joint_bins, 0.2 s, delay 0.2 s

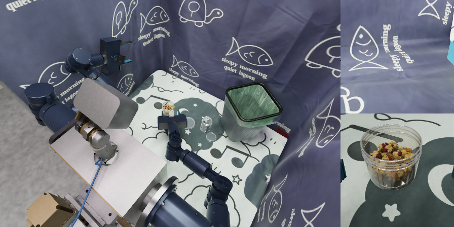R joints 141 -106 -7 62 -8 -42 -103, 473 144 83, 65 60 -47, 68 -74 1, 92. L joints 15 121 60 130 -148 114 135, 457 397 418, 94 -1 -34, -34 -2 -94, 92. Camera -55 -262 1017, 46 35 -82, 61 -79 0

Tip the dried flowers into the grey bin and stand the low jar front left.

126 114 125 91 119 153 139 254 128 128 128 128 128 128 128 251
